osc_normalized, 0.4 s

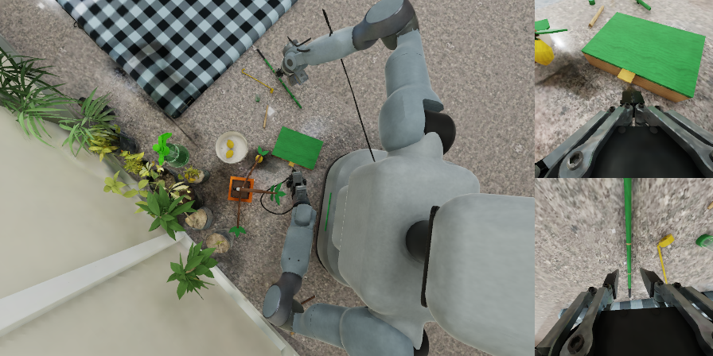R 321 -630 64, 23 -24 -94, 72 70 0, 39. L 190 -173 38, 18 -68 -71, -97 -26 0, 0. Camera 286 -44 1251, 2 -6 -100, -99 -15 -1

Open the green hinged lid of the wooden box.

[0.001, -0.001, 0.001, 0.000, 0.000, 0.000, 0.21, 0.031, -0.111, -0.114, 0.000, 0.000, 0.000, 1.00]
